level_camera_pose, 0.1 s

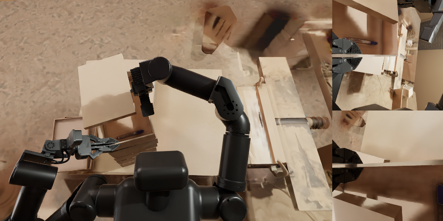R -120 870 479, -9 94 33, -97 0 -25, 6. L -222 855 221, 80 56 22, 26 1 -97, 6. Camera 1341, -1 91 41, 100 1 0
R470717370491594533403500475006 L445714305580556522526501403006

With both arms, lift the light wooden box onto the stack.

R470719369491594533403500474000 L445715305580556521526500403000
